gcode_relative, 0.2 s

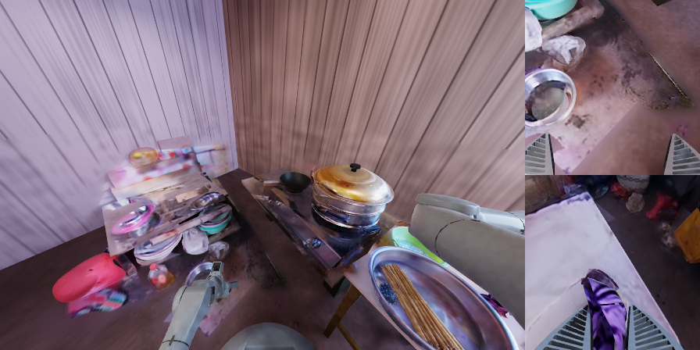R 263 -803 33, 1 -44 -90, -100 -3 1, 37. L 425 225 -185, 48 0 -88, 0 -100 0, 119. Base. Camera 48 26 674, 87 0 -50, 0 -100 -1

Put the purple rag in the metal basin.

T1 G91 G1 X-0.9 Y-0.6 Z19.5 A-0.1 B0.4 C0.2 S16.1
T2 G91 G1 X0.0 Y0.0 Z0.0 A0.0 B0.0 C0.0 S119.9
